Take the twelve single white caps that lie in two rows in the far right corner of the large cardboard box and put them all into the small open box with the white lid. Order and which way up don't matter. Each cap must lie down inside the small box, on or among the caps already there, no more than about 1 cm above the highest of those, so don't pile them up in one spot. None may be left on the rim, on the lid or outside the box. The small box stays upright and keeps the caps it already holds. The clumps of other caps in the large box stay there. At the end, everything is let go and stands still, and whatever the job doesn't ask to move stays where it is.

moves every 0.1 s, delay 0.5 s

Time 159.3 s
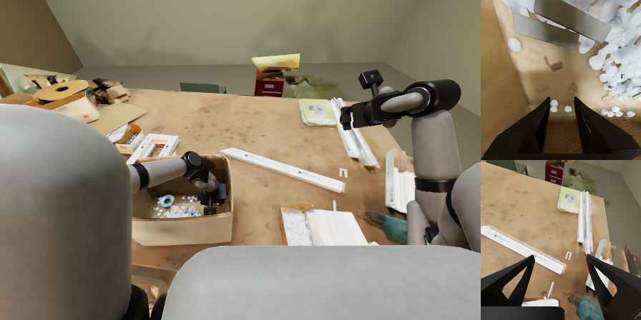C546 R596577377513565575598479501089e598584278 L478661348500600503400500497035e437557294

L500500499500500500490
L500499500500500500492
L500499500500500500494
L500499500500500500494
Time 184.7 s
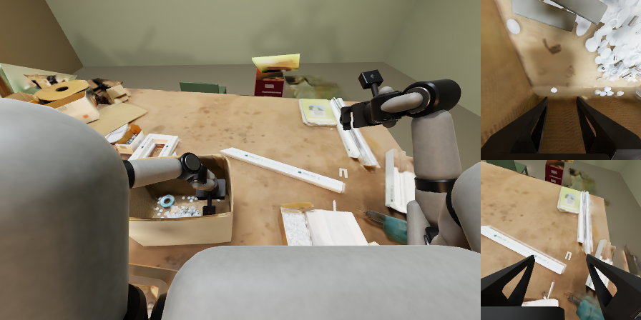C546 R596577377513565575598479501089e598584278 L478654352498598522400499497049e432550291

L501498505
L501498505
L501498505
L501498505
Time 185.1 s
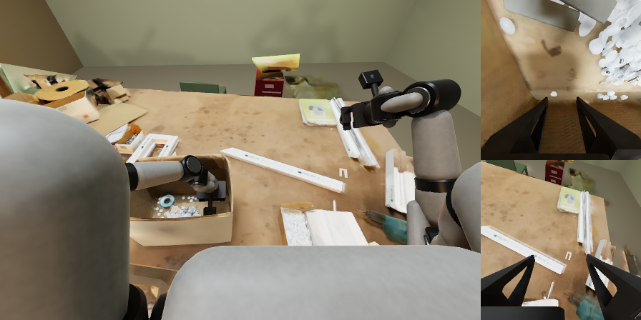C546 R596577377513565575598479501089e598584278 L478656352498598522400499497049e433551291

L501498503
hold
hold
hold
L500504500
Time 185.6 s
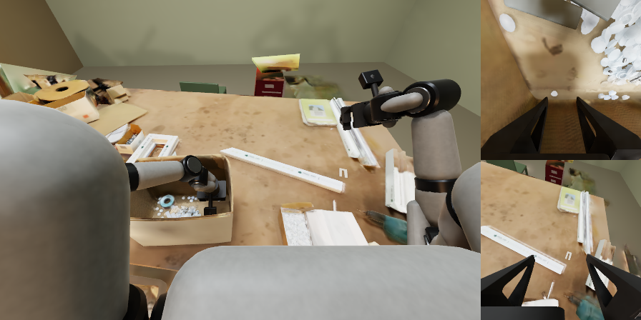C546 R596577377513565575598479501089e598584278 L478656353499597522400499497049e433552291

L500507501
L499508499
L500506499
L500505500
L500506500
L500506500
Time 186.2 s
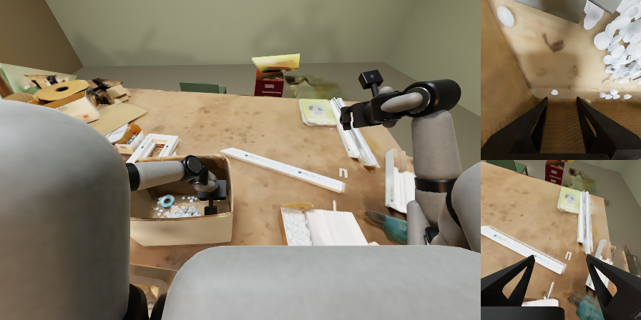C546 R596577377513565575598479501089e598584278 L478657353499597523400500496049e433552291

L500503500500500500495
L501500500501500500495
L501500500501500500490
L501500498500500500490
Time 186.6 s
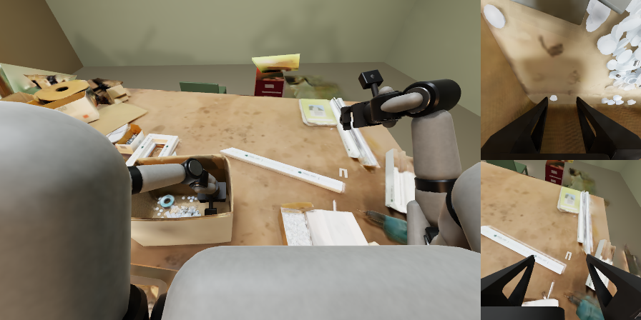C546 R596577377513565575598479501089e598584278 L478660353499597523400500496049e434554292

L500501498499500500490
L500501497499500500490
L501500498499500500490
L501500498500500500490
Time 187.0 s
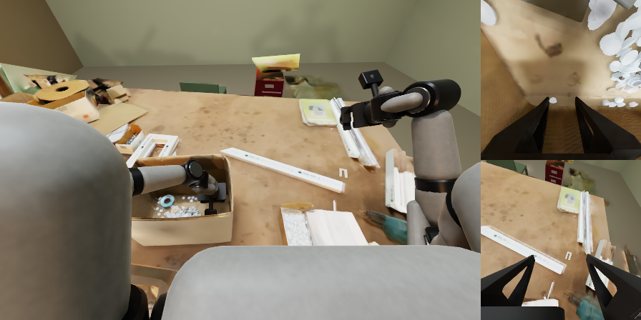C546 R596577377513565575598479501089e598584278 L478660354499597524400500496041e435555292

L501500499500500500490
L500500499500500500490
L501500499500500500491
L501500499500500500493
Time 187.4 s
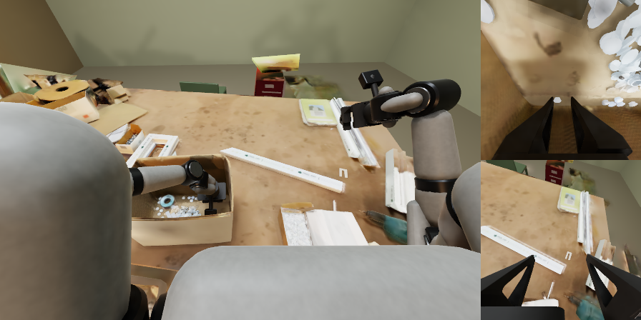C546 R596577377513565575598479501089e598584278 L478660354498597524400499496025e435555292

L502500500500500500494
L502500500500500500495
L502500500500500500495
L502499499500500500505
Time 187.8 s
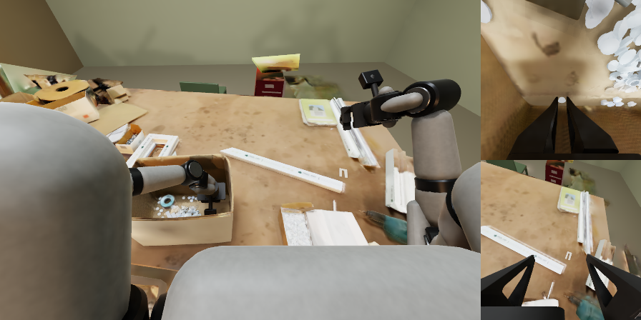C546 R596577377513565575598479501089e598584278 L477660354498597524400499495011e434555292

L502499500
L502500500
L502500500
hold
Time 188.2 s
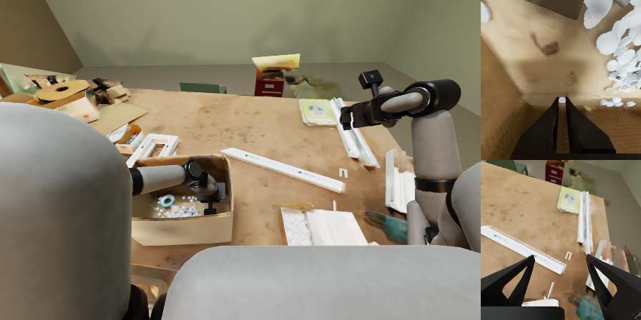C546 R596577377513565575598479501089e598584278 L477660354498597524400499495011e434555292

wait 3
L497482498
L492464496
L486448499
L481441504
L486440503
L489442499
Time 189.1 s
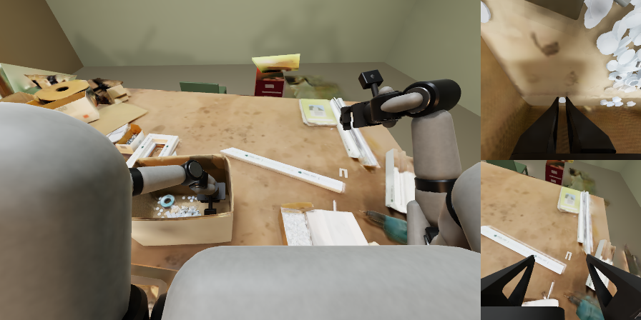C546 R596577377513565575598479501089e598584278 L479659353500597523400501496011e433552291

L490443499
L490442500
L498442498
L505442497
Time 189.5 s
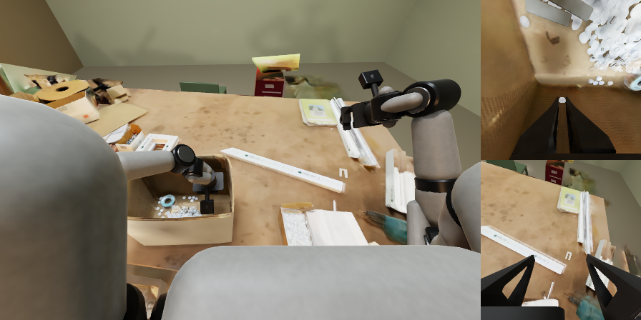C546 R596577377513565575598479501089e598584278 L477638352501597524400502495011e427540287

L518449493500501501500
L527455491
L531469491
L532481492500500501500
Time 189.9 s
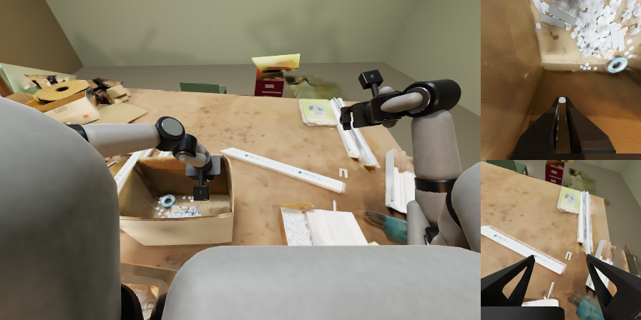C546 R596577377513565575598479501089e598584278 L476617350500597523400501495011e425527283

L531487491
L533492489
L533494490500501501500
L533497489
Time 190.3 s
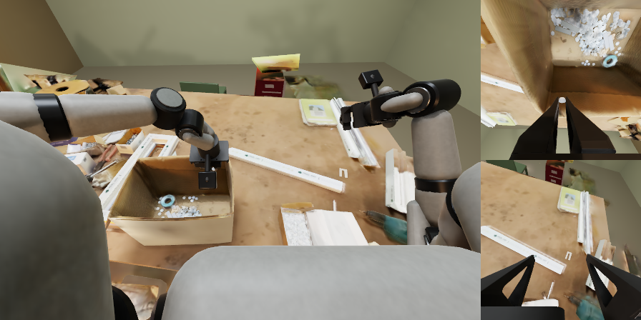C546 R596577377513565575598479501089e598584278 L487600346500597522400501496011e425520282

L533497489499501501500e511511516
L534497489e513512517
L535498489499500500500
L534500489499500500500
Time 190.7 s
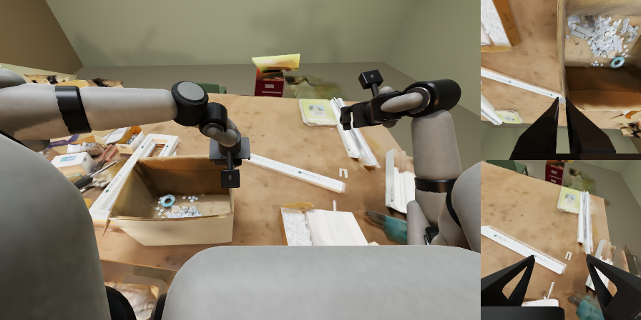C546 R596577377513565575598479501089e598584278 L501598342500598521400501496011e429520287

L534502488
L533505487498501500500
L532509489
L530513492
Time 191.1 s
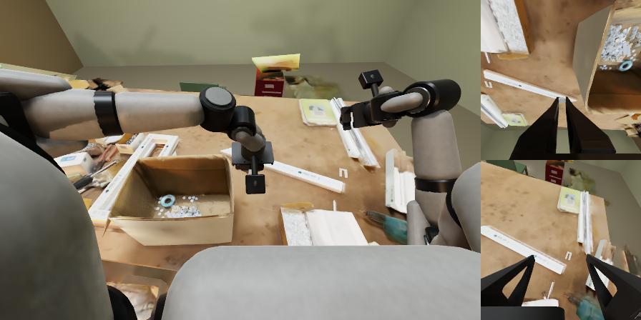C546 R596577377513565575598479501089e598584278 L515597338499598520400500496011e435525294

L528516491e527506515
L526519493499500501500e527505513
L523522496
L523523497
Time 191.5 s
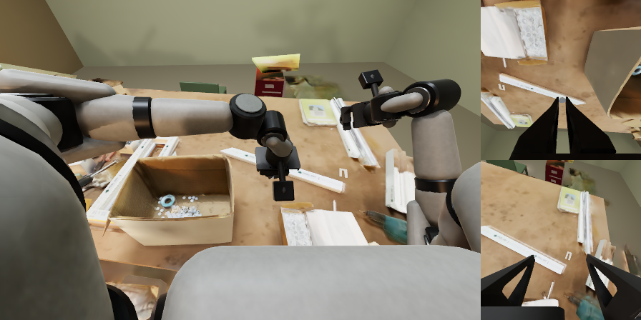C546 R596577377513565575598479501089e598584278 L530599333501598518400502498011e443529301

L519529494
L516532496
L514533498
L511534499e518515503
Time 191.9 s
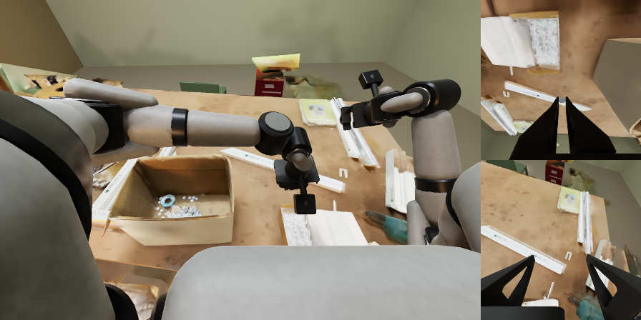C546 R596577377513565575598479501089e598584278 L541607330500599517400500497011e453535306

L510534499e517515501
L508533501
L508532500
L506529499
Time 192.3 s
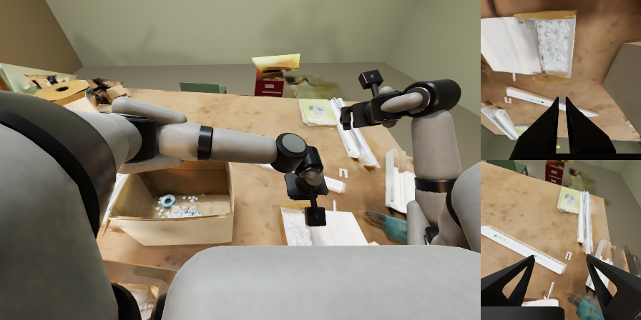C546 R596577377513565575598479501089e598584278 L548620327500599517400500498011e461542308

L505524500
L502515501
L500512501
L499512502
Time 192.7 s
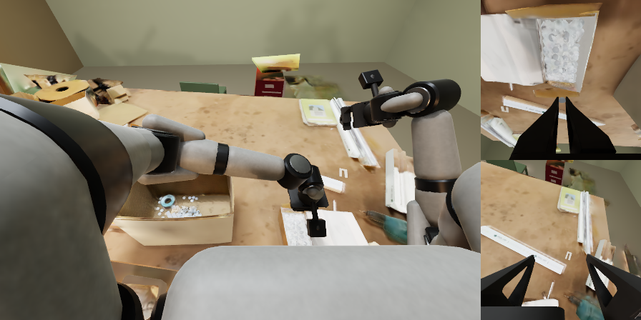C546 R596577377513565575598479501089e598584278 L552634326500599516400500498011e467550308

L499513502
L498508502
L498506502
L497507502
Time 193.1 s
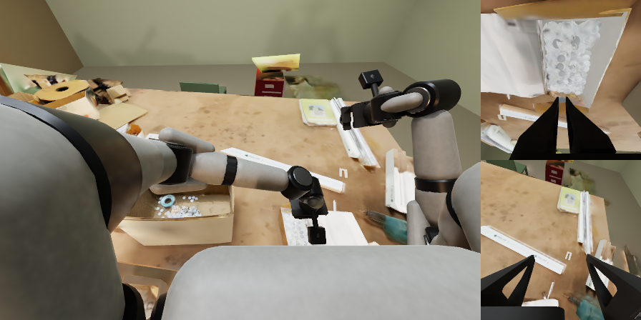C546 R596577377513565575598479501089e598584278 L555641326500599516400501498011e471555308

L496509502
L496509502
L497508502
L497506502500500501514
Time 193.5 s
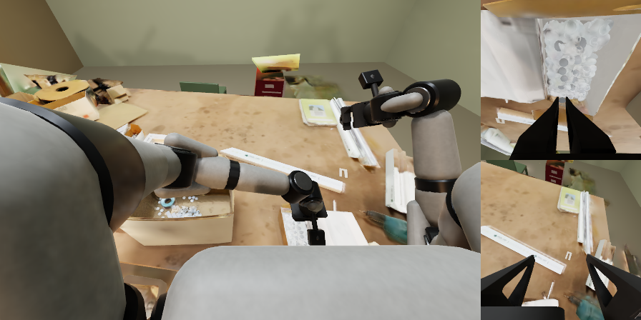C546 R596577377513565575598479501089e598584278 L555644326500599516400501497011e472557307

L497502502500501501511
L497500502501501501507
L497500503
L496500503
